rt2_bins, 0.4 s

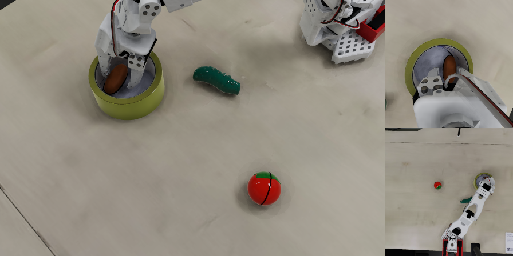R 272 -152 28, 34 -20 -92, 44 -83 34, 29. Camera 414 169 530, -29 -34 -89, -74 67 -2

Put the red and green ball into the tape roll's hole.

0 114 147 161 132 129 127 189
